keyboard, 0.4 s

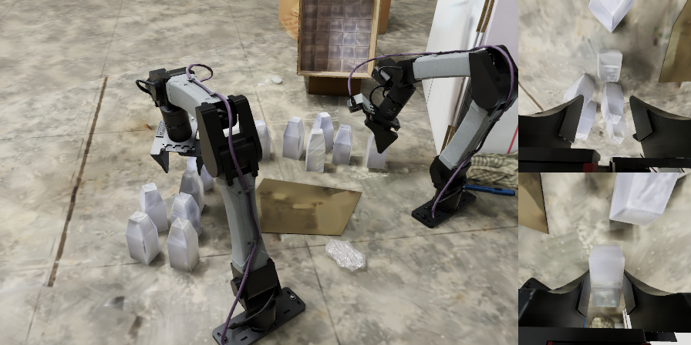R 349 751 1176, -41 91 2, 11 2 99, 48. L -188 679 956, 3 94 33, 99 1 -12, 79. Camera 836, 0 59 81, 100 0 0

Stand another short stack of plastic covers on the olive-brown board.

R> r2 x43 L> w1 x1
